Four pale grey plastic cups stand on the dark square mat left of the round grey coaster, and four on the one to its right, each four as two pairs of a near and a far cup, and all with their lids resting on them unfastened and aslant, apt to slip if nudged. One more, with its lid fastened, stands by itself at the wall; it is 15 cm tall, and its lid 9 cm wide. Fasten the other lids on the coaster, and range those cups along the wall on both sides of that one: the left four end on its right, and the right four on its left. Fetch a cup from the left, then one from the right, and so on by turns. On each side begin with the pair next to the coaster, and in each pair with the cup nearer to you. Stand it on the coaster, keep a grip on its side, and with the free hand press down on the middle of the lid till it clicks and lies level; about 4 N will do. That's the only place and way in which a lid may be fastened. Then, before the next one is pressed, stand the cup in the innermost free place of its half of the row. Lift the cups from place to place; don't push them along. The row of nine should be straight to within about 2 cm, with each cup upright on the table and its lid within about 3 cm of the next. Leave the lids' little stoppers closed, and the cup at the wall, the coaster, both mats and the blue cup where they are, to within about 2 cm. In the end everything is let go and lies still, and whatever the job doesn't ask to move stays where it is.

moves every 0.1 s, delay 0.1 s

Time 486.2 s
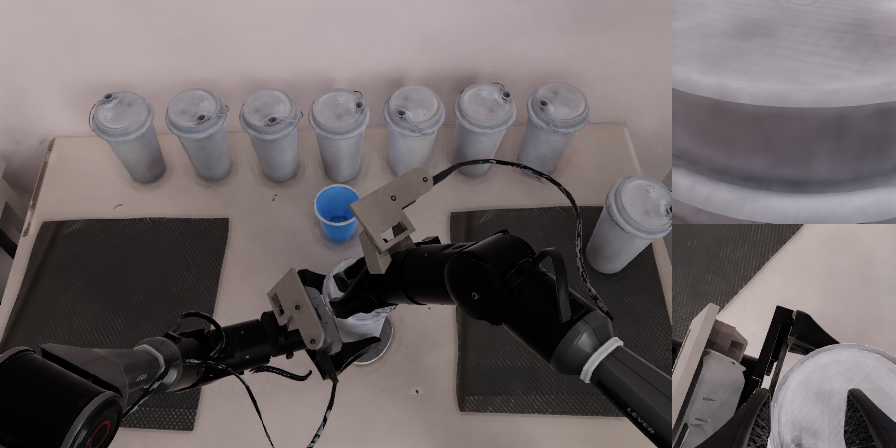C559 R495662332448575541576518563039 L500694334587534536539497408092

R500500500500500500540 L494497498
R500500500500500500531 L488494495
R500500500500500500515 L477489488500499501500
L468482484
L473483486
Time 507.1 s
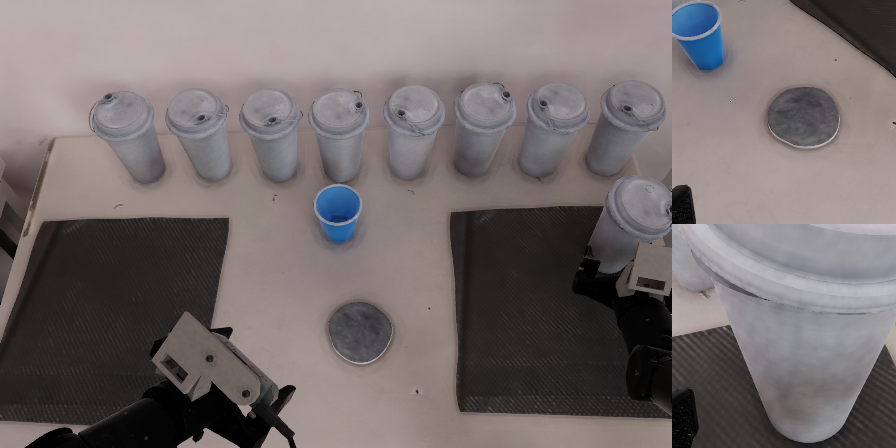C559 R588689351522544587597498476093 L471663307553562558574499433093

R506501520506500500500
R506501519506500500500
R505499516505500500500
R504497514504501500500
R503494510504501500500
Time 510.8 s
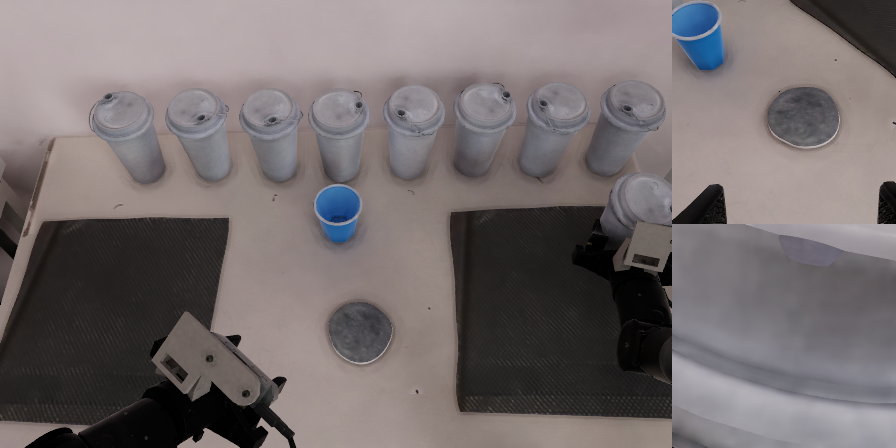C559 R592690363523536590597500475069 L471663307553562558574499433064

R467490490498488499495 L500500500500500500492
R457496486497484499506 L500500500500500500492
R457500486497484499500 L500500500500500500492
R456502486497483499500 L500500500500500500492
R455502485497483499500 L500500500500500500492
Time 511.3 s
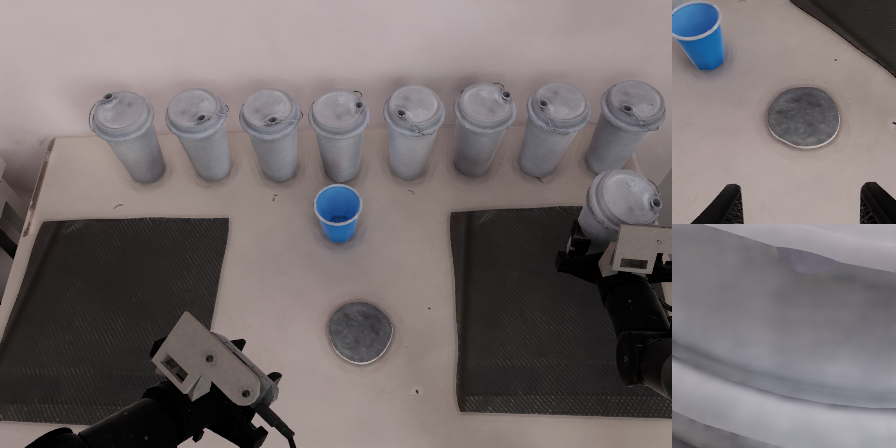C559 R580684359510534593599500490069 L471663307553562558574499433050

R454503484497483499500 L500500500500500500492
R453504483497483499500 L500500500500500500492
R453505483497483499500 L500500500500500500492
R454506483497483499500 L500500500500500500492
R454506483497483499500 L500500500500500500492
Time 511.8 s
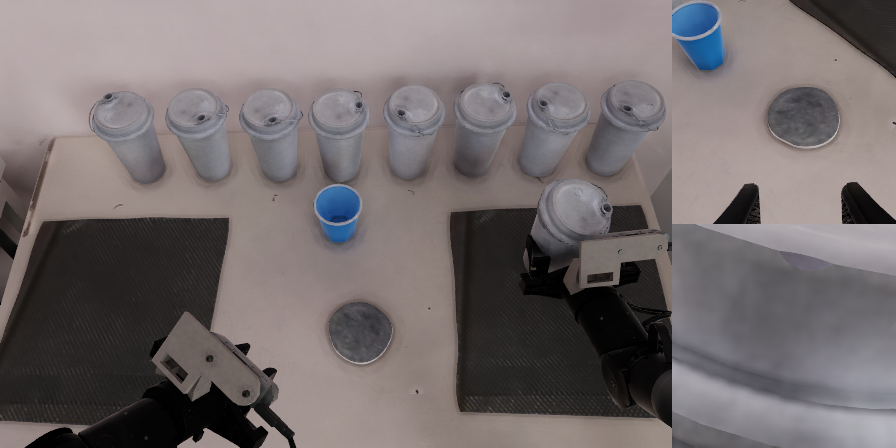C559 R562682354489534593599499512069 L471663307553562558574499433036

R454507483497483499500 L500500500500500500492
R455507483497483499500 L500500500500500500492
R455507482497483499500 L500500500500500500492
R454507482497483499500 L500500500500500500492
R457507483497484499500 L500500500500500500492
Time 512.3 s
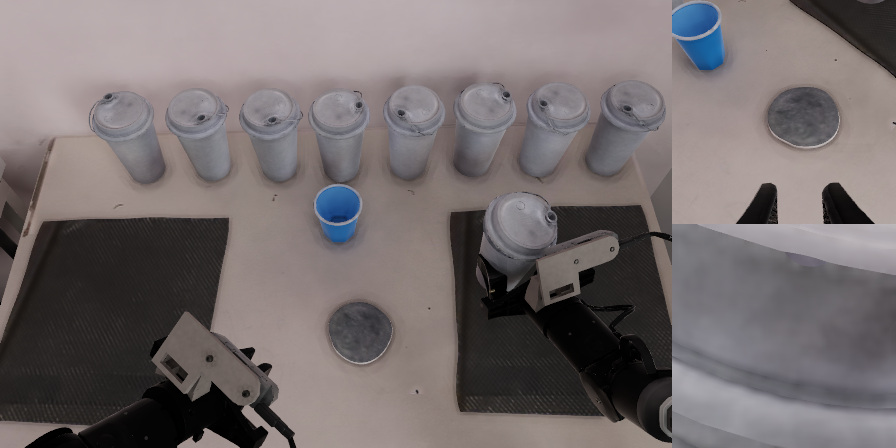C559 R544681348468534588594499534069 L471663307553562558574499433021

R458508483497484499500 L500500500500500500492
R457508483497484498500 L500500500500500500493
R463507485497486499500 L500500500500500500494
R462507486498486499500 L500500500500500500495
R461507487498486499500 L500500500500500500495
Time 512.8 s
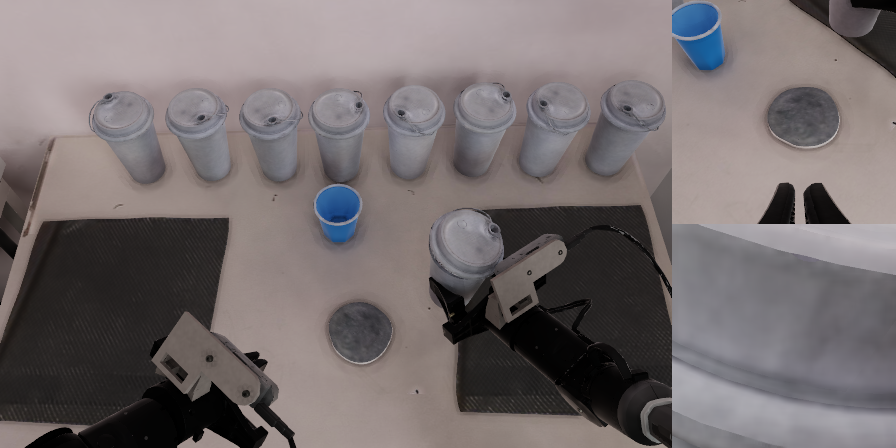C559 R528680342450534579584498554069 L471663307553562558574499433007

R469508490498489499500 L500500500500500500495
R468510489497488499500
R465511488497487499500
R461512487497486499500 L506499505498499499500
R461512487497486498500 L511498510496498498500
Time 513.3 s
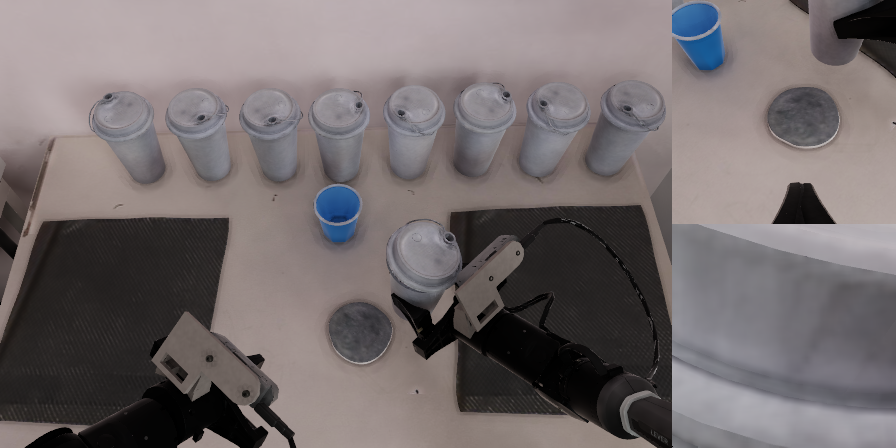C559 R514680337437534569573498568069 L471663307553562557574499433000

R466513489497488499500 L520495519494498497506
R470513490498489499500 L526493525493499496500
R479513492498493499500 L522494521494500497500
R482515494498494499500 L523494521495501498500
R483517494498494498500 L525493523494501499500
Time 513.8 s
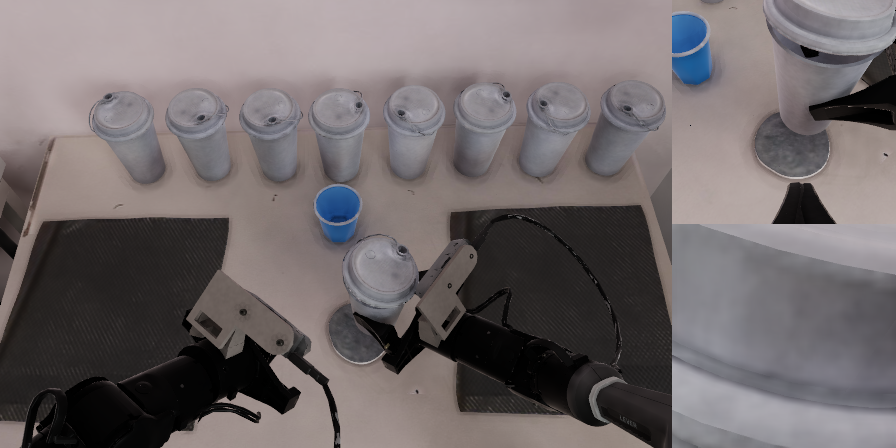C559 R503681333427534559562498578069 L480661315554565554575492434000

R487516496498496498500 L518495517495500499500
R491517497499497498500 L518496516495500499500
R494520498 L520496517494501499500
R496520500 L523496519494501499500
R498519500 L523496519494501499500
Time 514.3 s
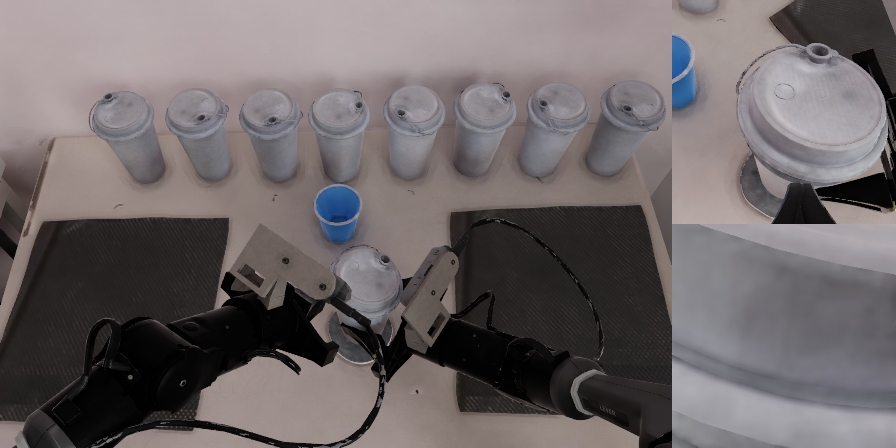C559 R498685331424535555557497582069 L489661325555568549575486435000

R500516499 L521498516495501499500
R500513498 L518498513495500499500
R500512498497500499500 L511496506497500498500
R500511498497500499500 L509495503497500498500
R500511498497500499500 L508493502497500498500
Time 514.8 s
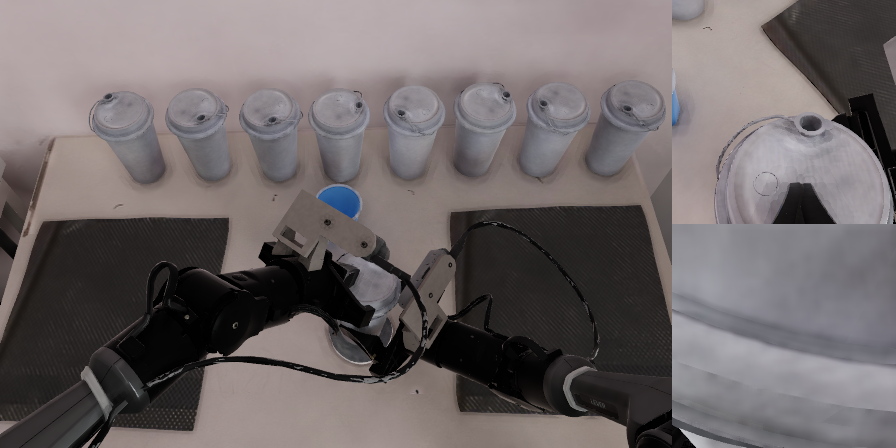C559 R498687332424534555557497582069 L497664333554571545575484436000

R501510498497500499500 L508492502497500498500
R501508498 L506492500497500497500
R501506499 L505492499497499497500
R500504499 L505491499497499497500
R500502500 L503490497498499497500
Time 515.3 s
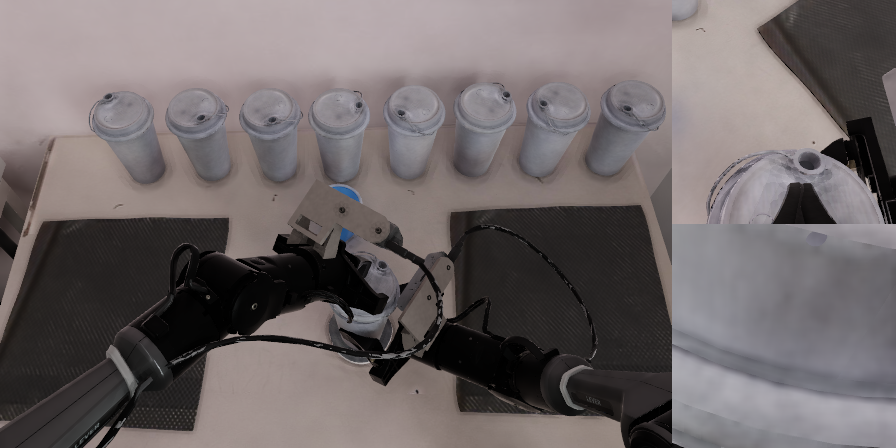C559 R498689331424536554557498582069 L501665336554572543575481437000

L503489497498500497500
L503489497498499497500
L503488496498499497500
L500488494
L499487493
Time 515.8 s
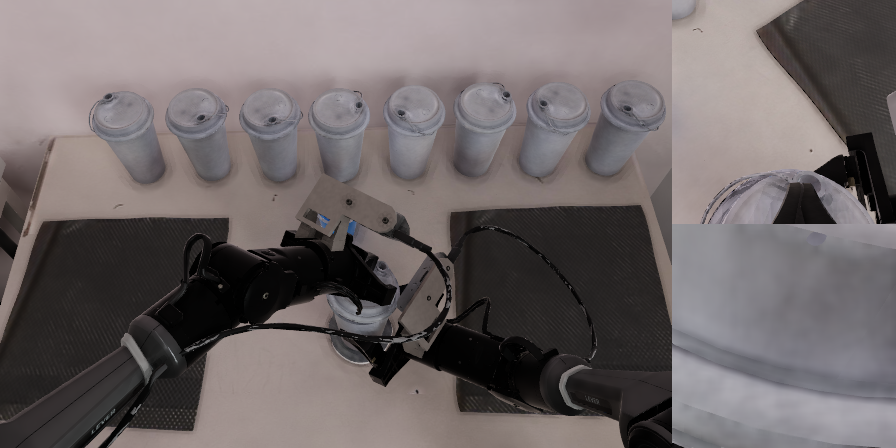C559 R498690331424536554557499582069 L503666338554573542576479439000

L499487492
L498487492
L498487492
L499487493
L499488495
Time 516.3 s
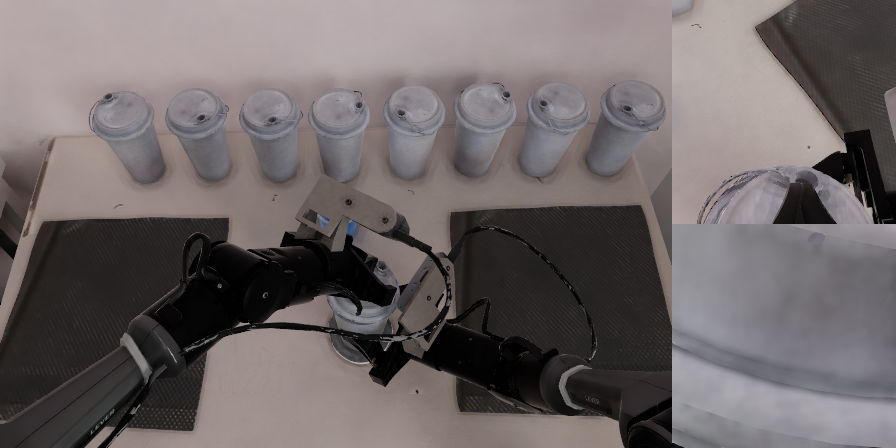C559 R498690331424536554557499582069 L503666337554573541576478439000

L500492497
L501496499
L501499500
hold
hold
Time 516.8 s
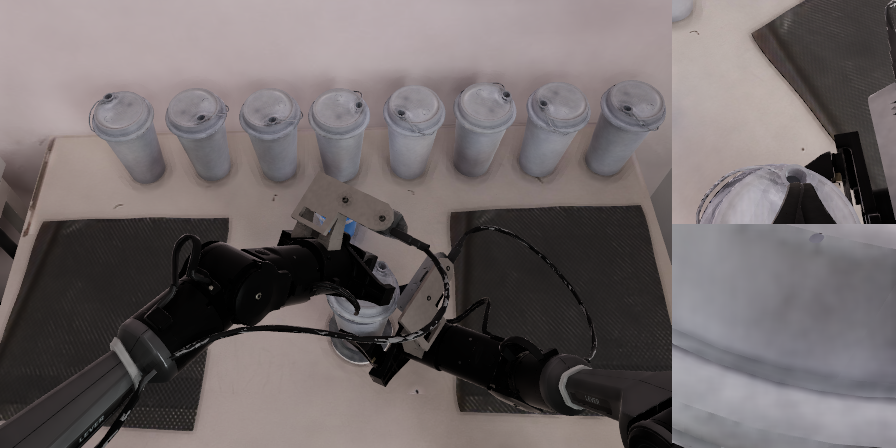C559 R498690331424536554557499582069 L502663337555572542576477439000

hold
R500502500 L502507497500501500500
R500505500 L504512494500502500500
R501506500 L503518495
R501507500 L502520496
R501506500 L502520498
R501505500 L502520499
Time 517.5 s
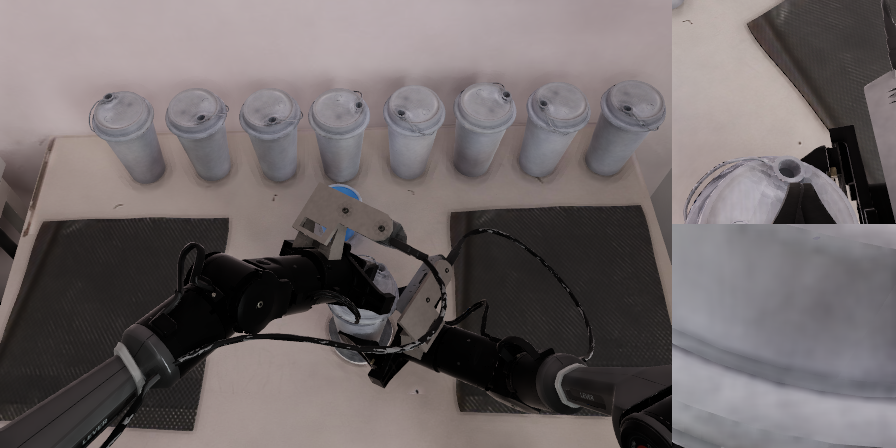C559 R498691331424536553557500582069 L503667335556572541576476439000

R501503499 L501520499
R501502499 L501522500
R501501499 L501523500
L501524500
R501502499 L500523498499502503500
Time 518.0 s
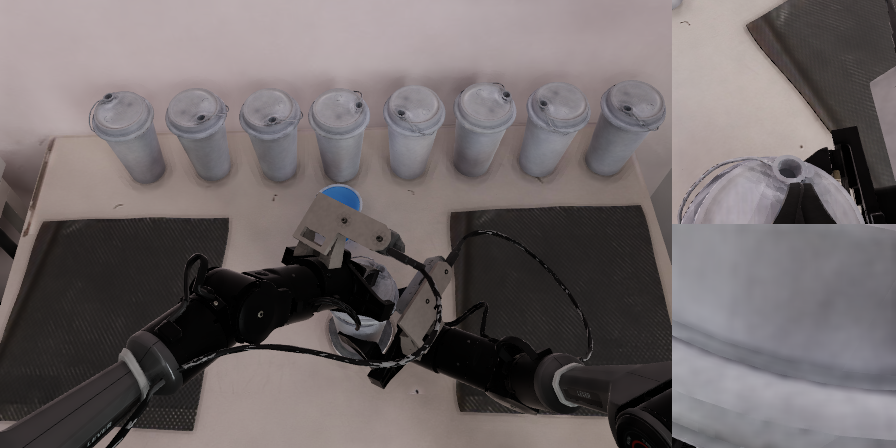C559 R498692331423536553557500582069 L503670336558569543575476439000

L499522497498502504500
L498521496497502504500
L498521495496501504500
L498521495496501504500
L498521496496501504500
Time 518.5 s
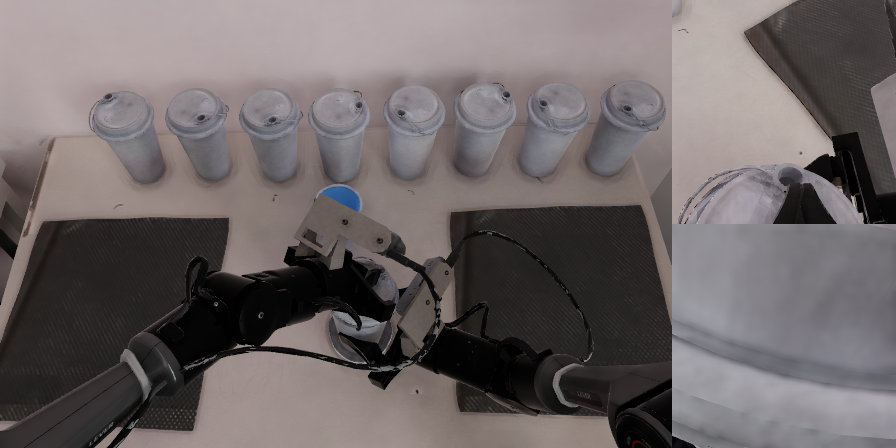C559 R498692331423536554557499582069 L504670336559568544574476438000

L498520496497501504500
L498518496497501504500
L497508495496501504500
L497500495496501504500
L497495495496501503500
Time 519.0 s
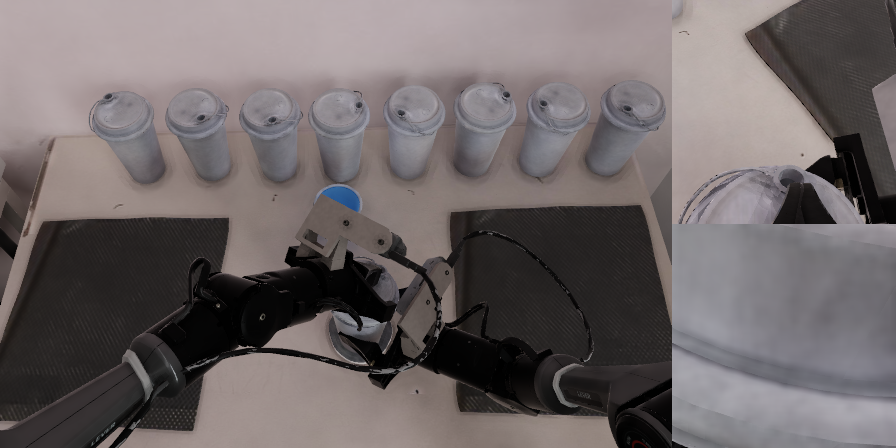C559 R498692331424536554557499582069 L504670336558568544574477437000

L498491496497501503500
L499488498
L499486500
L500483501
L500481502
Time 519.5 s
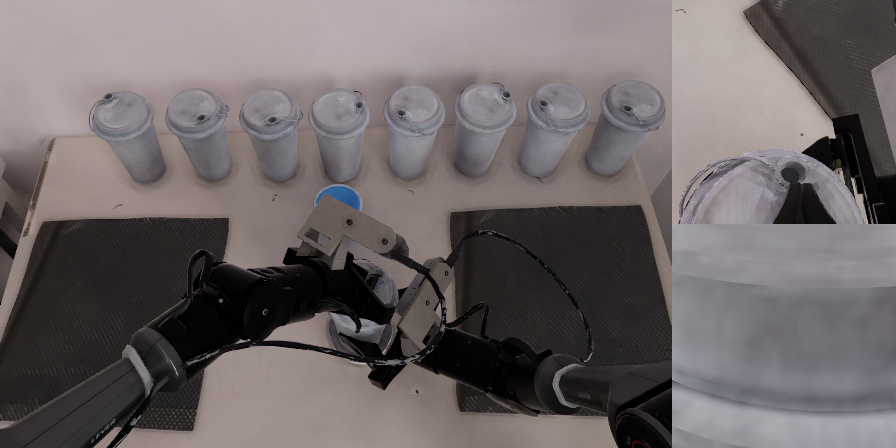C559 R498692331423536554557498582069 L503671334555573540575477437000

L501478502502499498500
L501475504503499497500
L502474505503499497500
L502475505504499496500
L502476506504499496500
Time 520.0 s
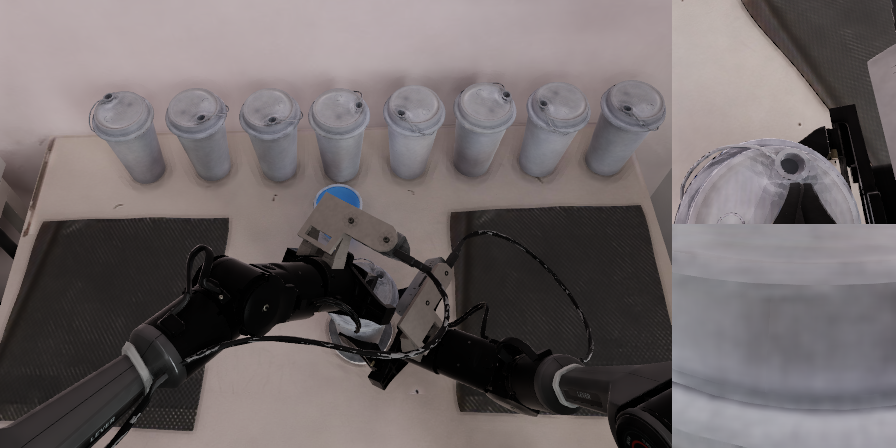C559 R498692331423536554557498582069 L503670333554575537575477438000

L502478506505499496500
L502478505505499496500
L502478505505499496500
L502479505504499496500
L501483504504499497500
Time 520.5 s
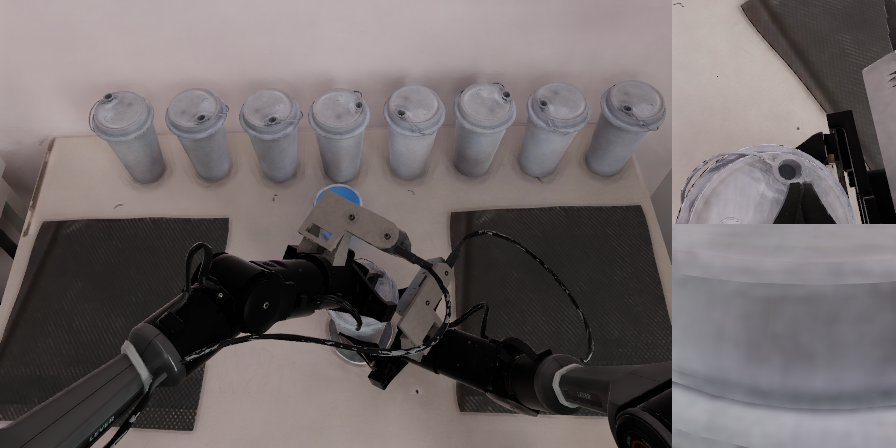C559 R498692331423536554557498582069 L503668334555575538575477438000

L501488502503499498500
L500494501
L500497501
hold
hold
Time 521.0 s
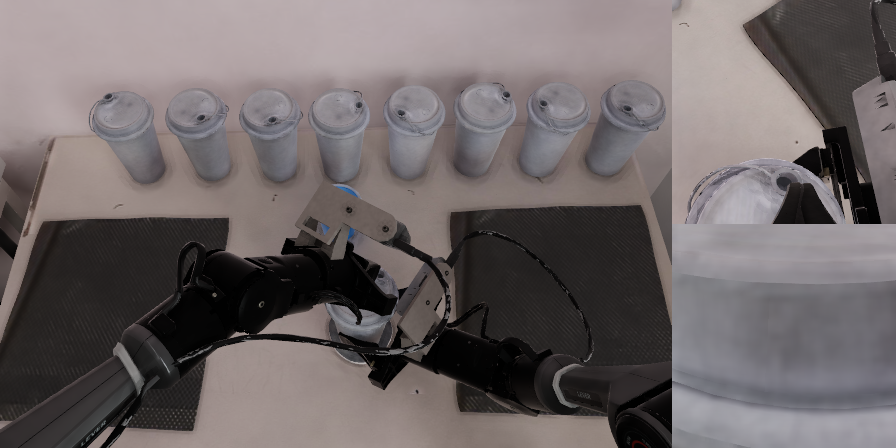C559 R498692331423536554557499582069 L503665335556572540575477438000

hold
hold
R500500500500500499525 L500501500500500500540
R500500500500500499525 L500501500500500500540
R500498501501500500514 L500500500500500500540
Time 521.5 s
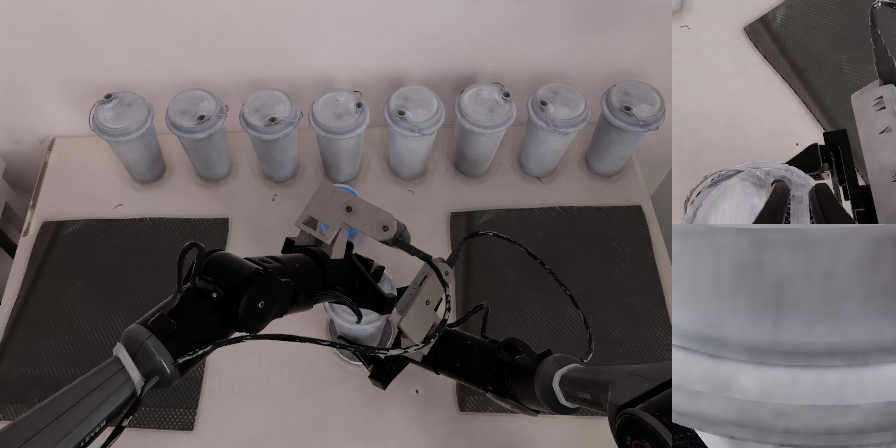C559 R498693331424538554558499582085 L503665335556572541575477438022

R499494501 L500501500500500500540
R505491496 L500501500500500500540
R511489492 L500501500500500500532
R521484485501500501500 L500501500499500500517
R526479479501501501500 L500501499499500500506
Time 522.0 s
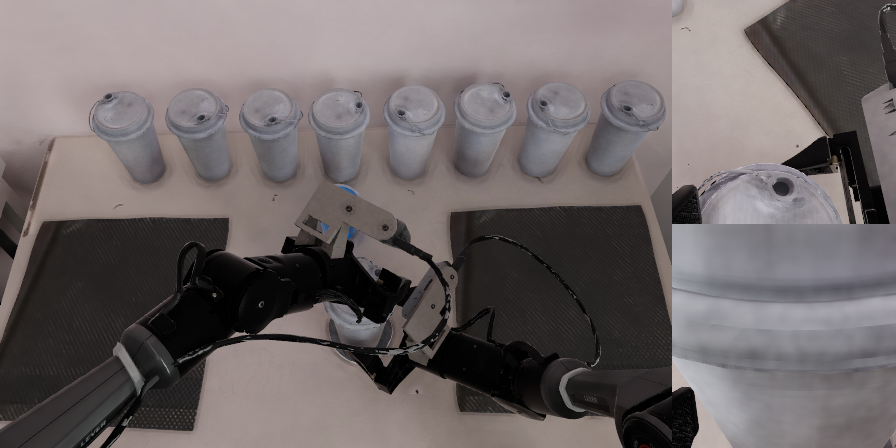C559 R501693329425539554558499581093 L503665335556572541575477438090

R523480480
R521482476499505497500 L497501497501502501500
R520482473497510495500 L493500496503502502500
R516487478496510495500 L493501495503502502500
R513487477494513495500 L486501492506501502500
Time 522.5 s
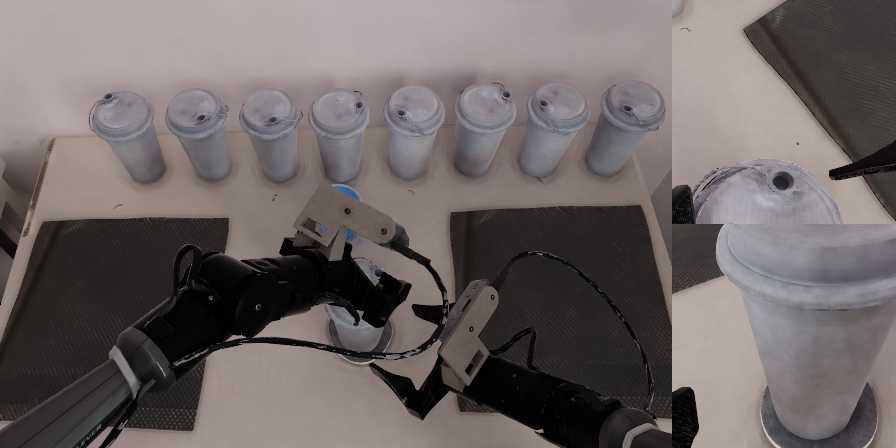C559 R510684319429540558562497578093 L503664334556572541574478437093

R511485474493515494500 L478501488509501502500
R513481474492514493500 L476507485510501502500
R516480476490511493500 L478512485511501502500
R516478481491506493500 L483518488510500502500
R514475484493502493500 L487521490509500502500
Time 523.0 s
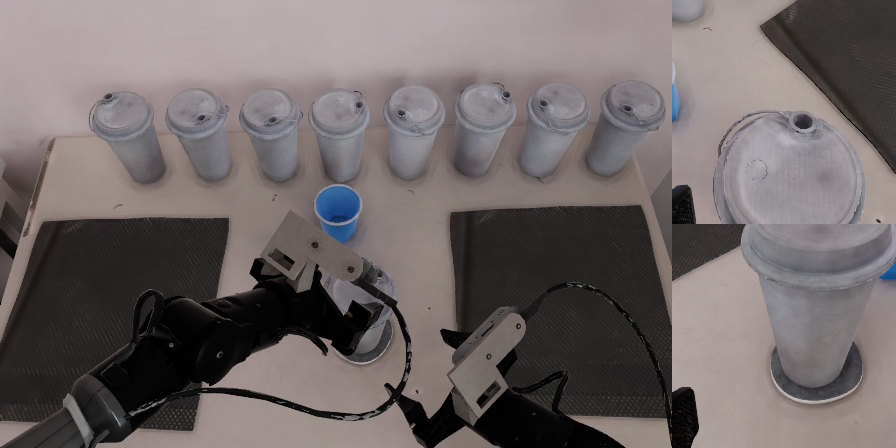C559 R515676310443550565575497567093 L494665329556567549574486434093

R513476487494500493500 L491521491507500502500
R511480488494498493500 L492519493506500502500
R507487491496498495500 L495513496504500502500
R506489493497498495500 L497511497504501502500
R506490495497499496500 L498511497504501502500
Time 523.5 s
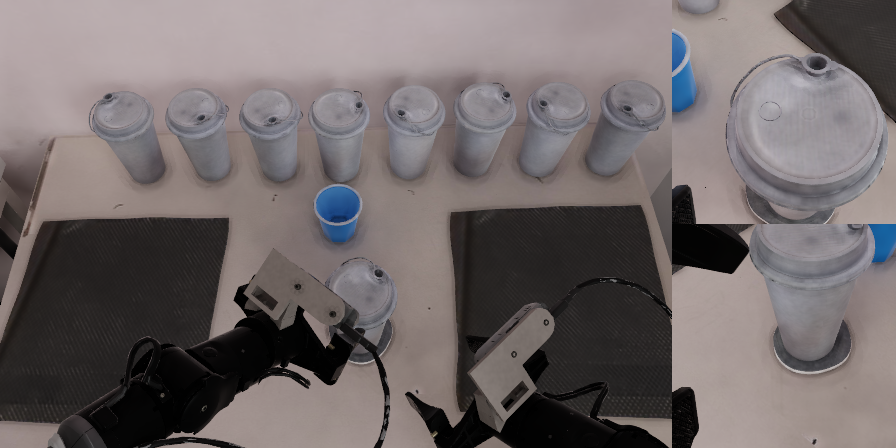C559 R520667304447558562575498566093 L490671325554564555575493434093

R505490496497499496500 L498511497503501502500
R504492497498499496500 L498510498503501502500
R504494498498499496500 L499509498503502502500
R504494498498499496500 L499508498503502502500
R503495499498499497500 L500508499502502502500
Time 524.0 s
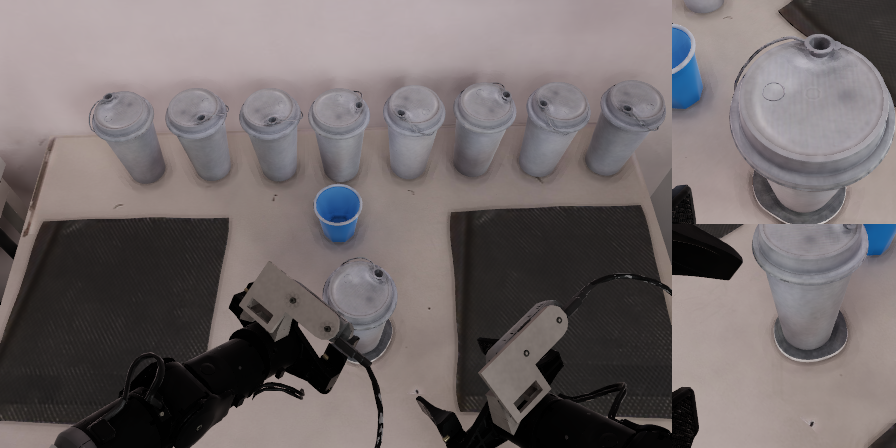C559 R522663302449561560575498566093 L488673324554562557574497433093

R502495499498499497500 L501507500
R503495499498499497500 L502506500
R502497500498499497500 L502505500
L502506500
L502506500
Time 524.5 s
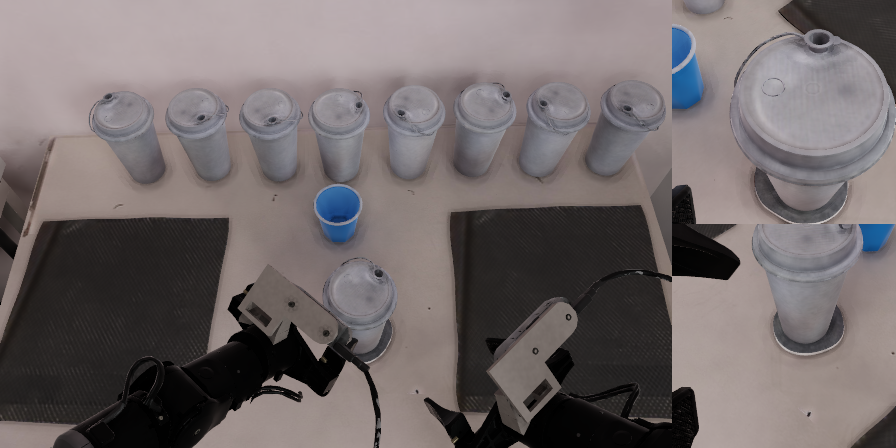C559 R524661301449563559575498566093 L488673324554562557574498433093

R498500502 L501505500
R498500502 L501505500
R498501502 L501505500
R499502501 L500504500
R499502500 L500502500
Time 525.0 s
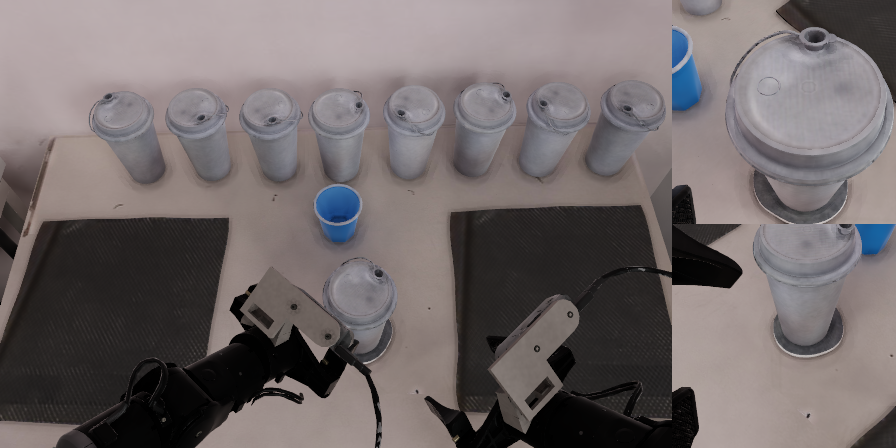C559 R524660301449562559575497567093 L488674323554562557573499432093

R499502500
hold
hold
hold
hold
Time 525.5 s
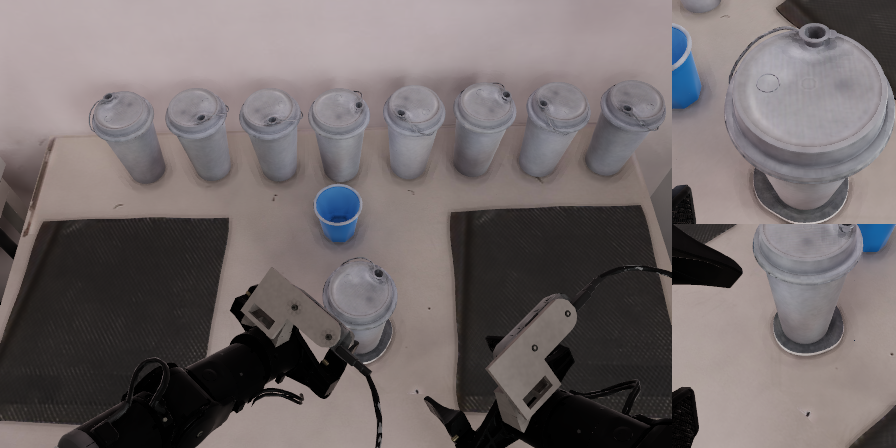C559 R524660301450563559574497567093 L488675323554562557573499432093

L504504503
L508508506
L515515511
L519516514
L517510513
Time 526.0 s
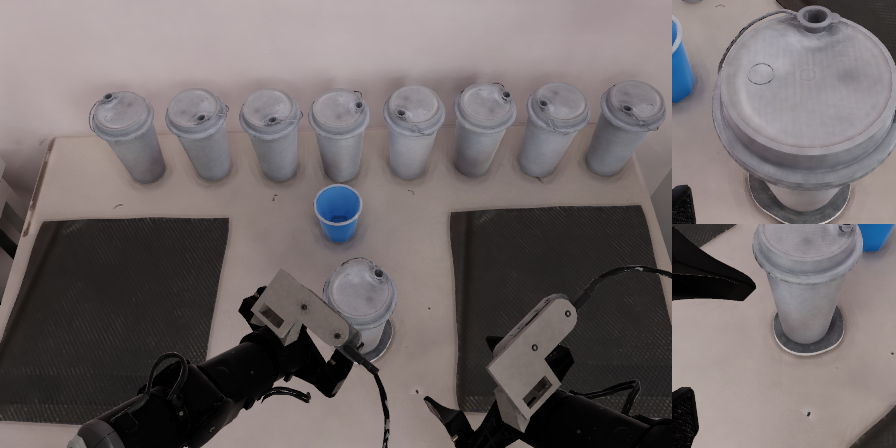C559 R524660301450563559575497566093 L490680325553564556573499432093

L515506512
L514503512503499498500
L513503512503499498500
L511501510
L509499509
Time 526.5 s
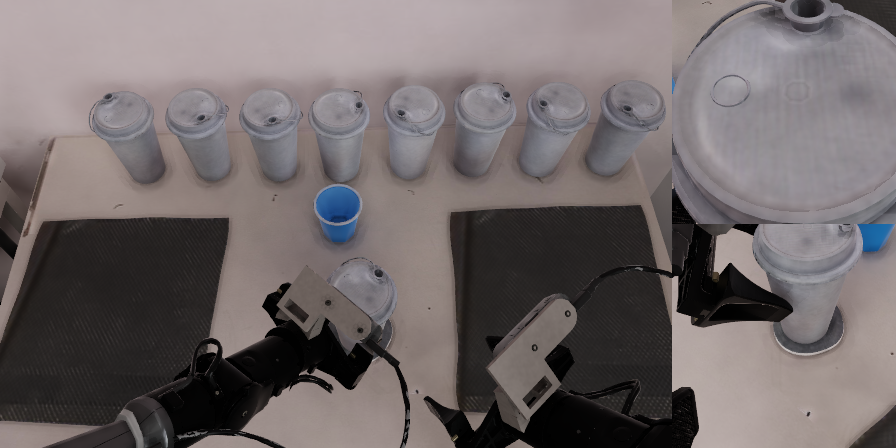C559 R524660301450563559575497567093 L495686329553564556573499431093

L507496506
L506495506
L506495506
L507495507
L507495507
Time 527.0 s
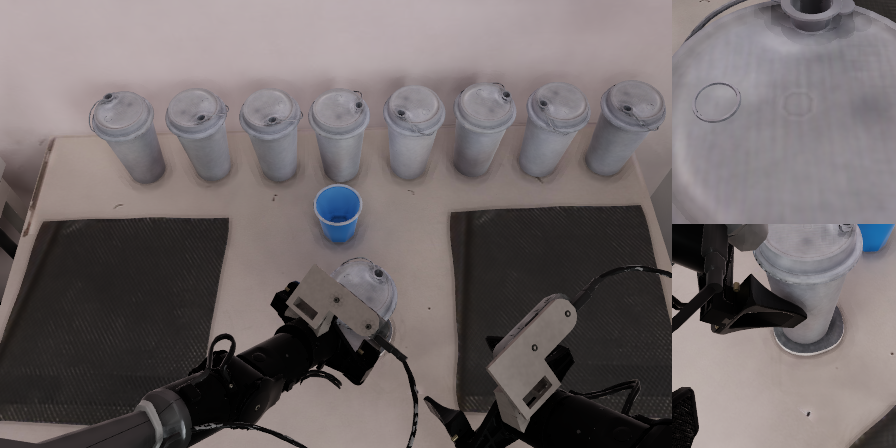C559 R524660301450563559575497567093 L497689331553564556573499432093

L506493506
L504492504
L503490503
L503490503
L503490502
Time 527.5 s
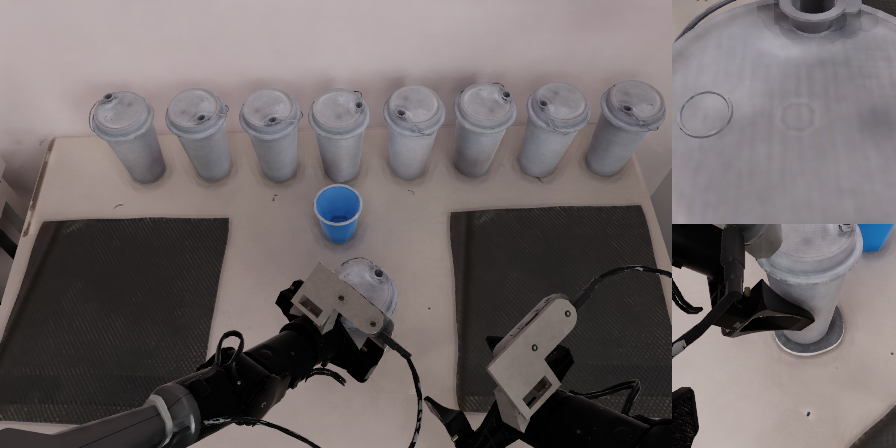C559 R524660301450563559575497567093 L498690332553564556573499432093

L502489502
L502491502
L501492501
L501493501
L500495500
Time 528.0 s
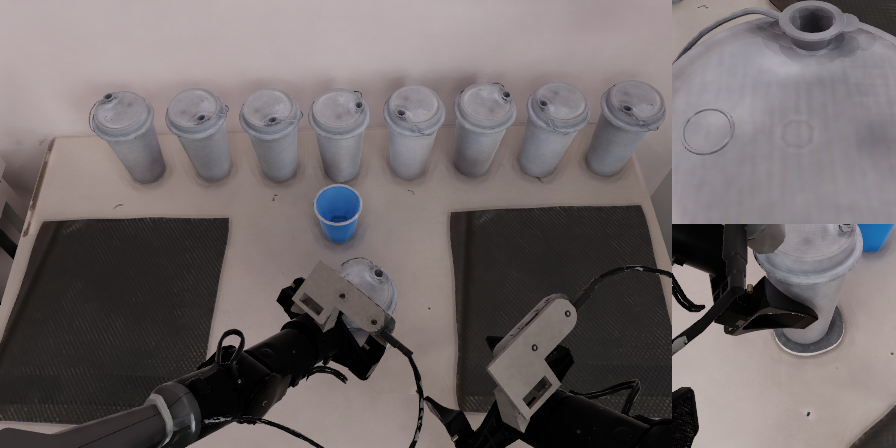C559 R524660301450563559575497567093 L499689333553563557573499432093

L500497500
hold
hold
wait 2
L500500500500500500495
L500500500499500500495
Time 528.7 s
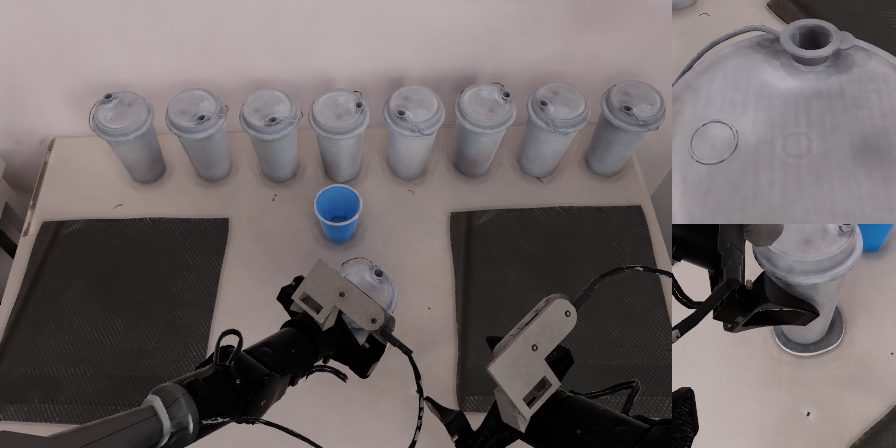C559 R524660301450563559575497567093 L499688333554562557573499432092

L500500500499500500492
L500500500500500500492
L499500500500500501492
L499500500500500501492
L499500500500500501492
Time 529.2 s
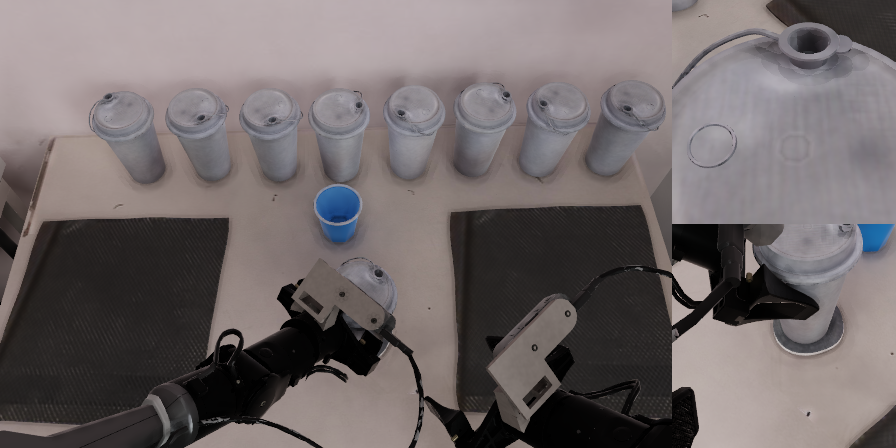C559 R524660301450563559575497567093 L499687333554562557573499432079

L500501500499500500492
L498494501499499500492
L496487502499498500495
L483476508500496500495
L470468515501493500506
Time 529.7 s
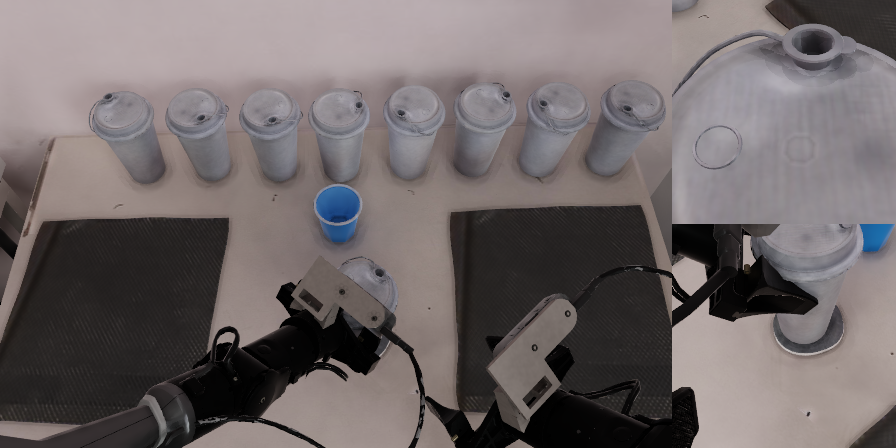C559 R524660301450563559575497567093 L499685333554563557573499432074

L462470519500491500500
L461475520500491501500
L462480518499492501500
L473488513499495501500
L473491513499495501500
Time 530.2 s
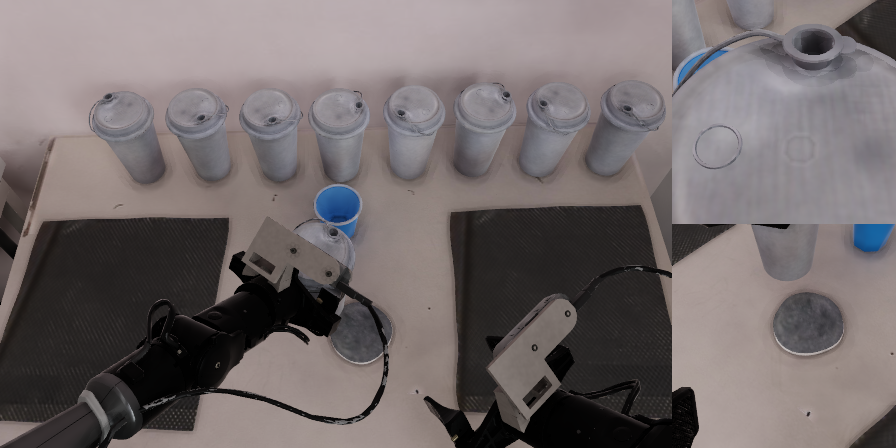C559 R524660301450563559575497567093 L485673340548562562580498440074

L469491515500496501500
L463489518500495500500
L473492513500496500500
L473494513499497500500
L469496514498496500500
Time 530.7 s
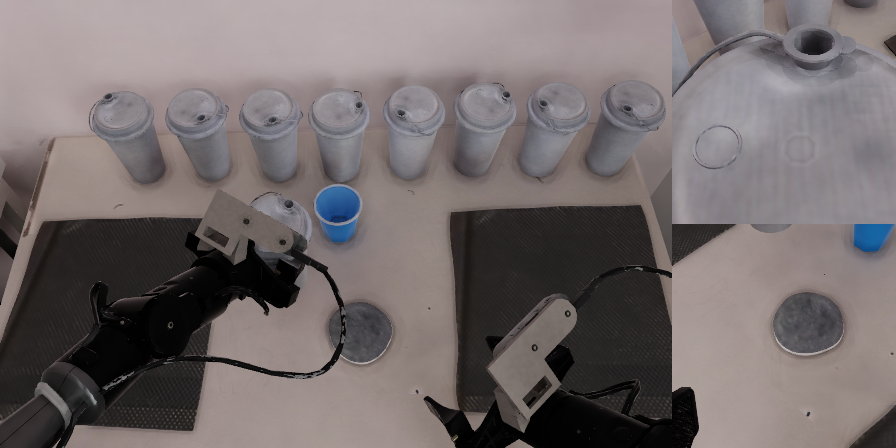C559 R524660301450563559575497567093 L473668346543561566584499446074

L463496517498497500500
L474497512
L474498511498498499500
L471500513497498498500
L466500515497498498500
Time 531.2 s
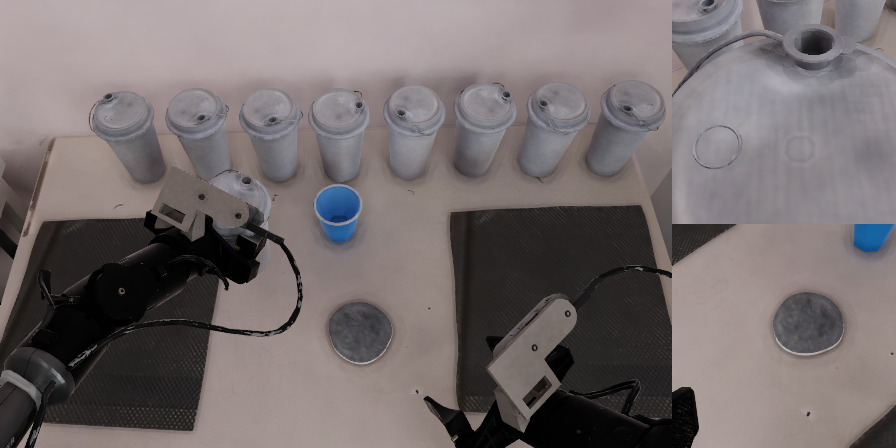C559 R524660301450563559575497567093 L460665353540560569586501450074

L476502511497499498500
L477505511496500498500
L474507513495500497500
L468507516495500497500
L478507512495500496500
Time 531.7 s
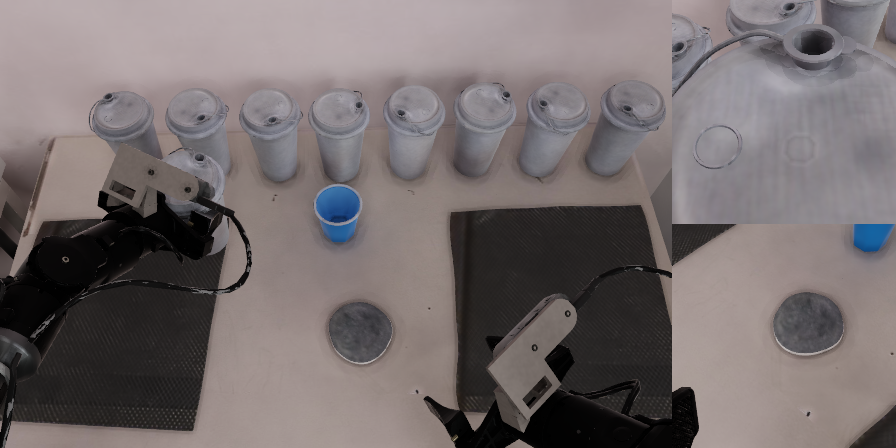C559 R524660301450563559575497567093 L446662359536560572588503453074

L479506512496501496500
L477506513496501495500
L471506516496500495500
L481506511496501494500
L482505511496501494500
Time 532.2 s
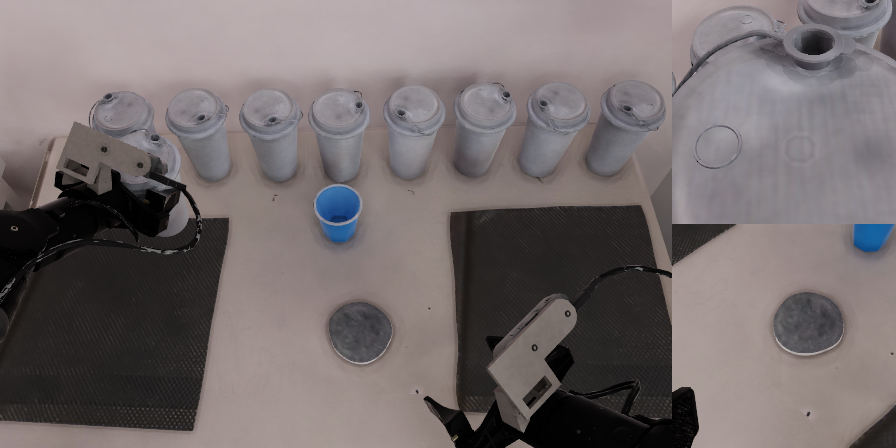C559 R524660301450563559575497567093 L432662367533561573590504456074

L480505513496501494500
L474504517497500493500
L482505511497501494500
L482506511497501494500
L481505514497501493500
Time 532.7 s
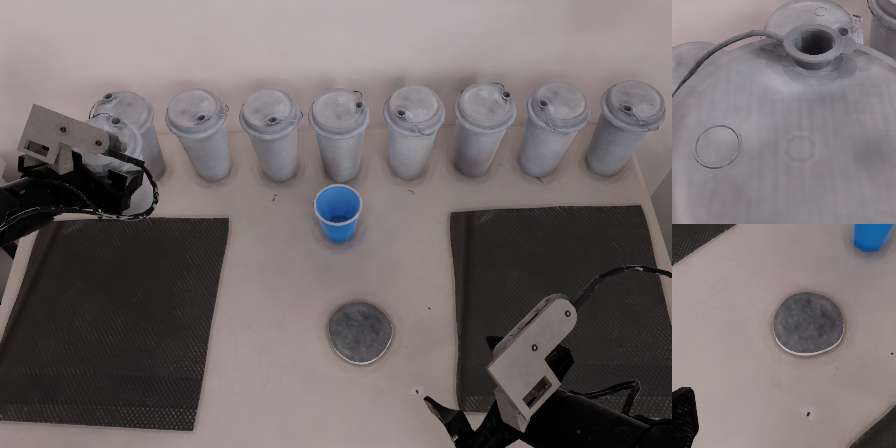C559 R524660301450563559575497567093 L419663374530561573591503460074

L475504518498501493500
L484504512498501493500
L484505512498501494500
L483505514498501494500
L477505518498500494500
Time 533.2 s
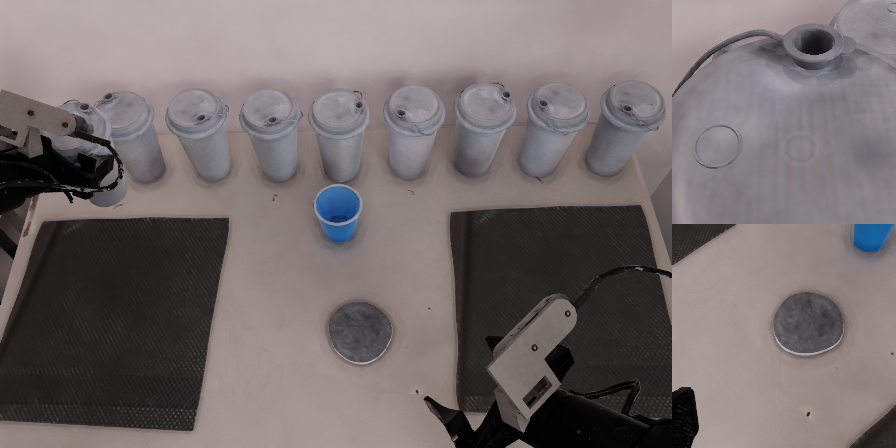C559 R524660301450563559575497567093 L407665381528561574593503463074

L485504511498500493500
L485505512499500492500
L484506516499499492500
L479506520500498493500
L487504513499499493500
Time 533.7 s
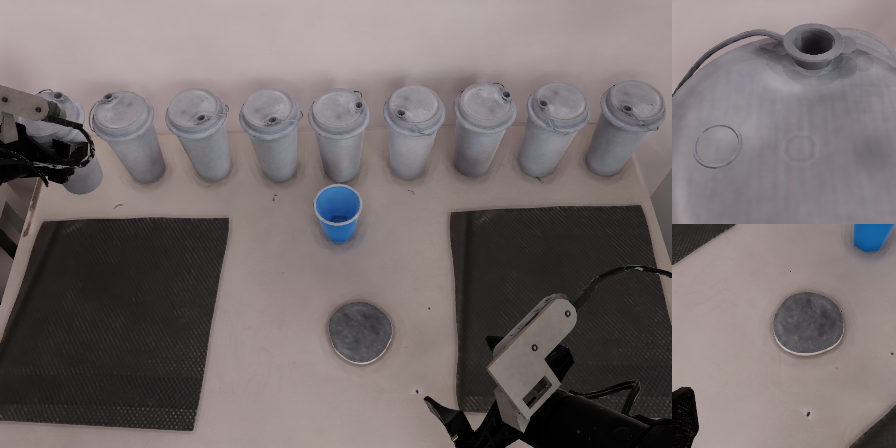C559 R524660301450563559575497567093 L395669390525562575594503467074

L489507514500497493500
L489509518500496493500
L486512524501494493500
L491506516501495494500
L495510516501493494500
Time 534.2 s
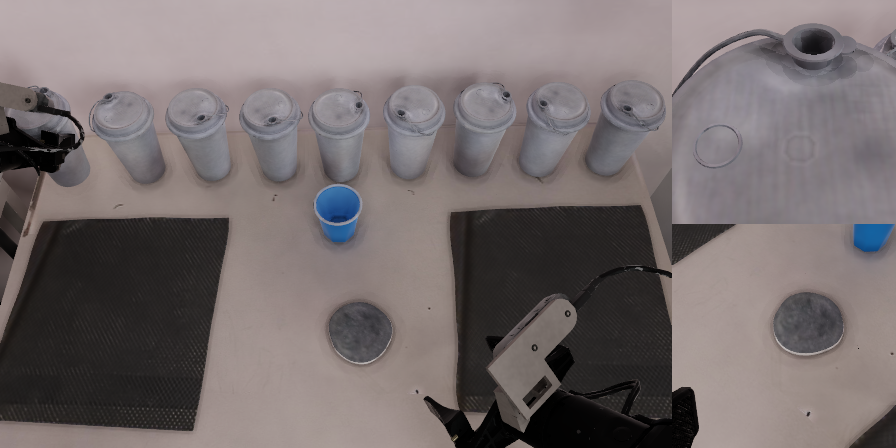C559 R524660301450563559575497567093 L386676398520563575597501474074

L499510517502493495500
L501511519502492495500
L504509517502494495500
L507505513502496495500
L508501510502497496500
